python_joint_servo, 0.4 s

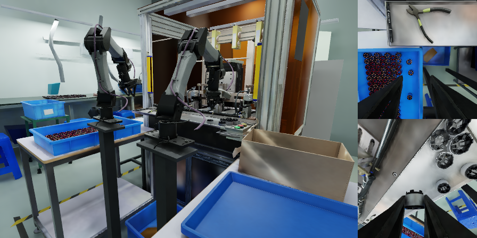R joints 12 124 105 -63 -7 58, 439 -117 228, 11 14 -98, -70 -69 -17, 33. L joints 37 78 57 -53 11 33, 242 374 273, 33 2 -94, 5 -100 0, 48. Camera -444 -705 376, 71 67 -21, 69 -73 0
right.servo_j([0.208, 2.171, 1.832, -1.096, -0.114, 1.010])
right.gripper.move(0.033)
left.servo_j([0.646, 1.356, 0.994, -0.931, 0.188, 0.573])
left.gripper.move(0.048)

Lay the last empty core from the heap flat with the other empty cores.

right.servo_j([0.172, 2.371, 2.019, -1.285, -0.152, 1.143])
right.gripper.move(0.000)
left.gripper.move(0.049)
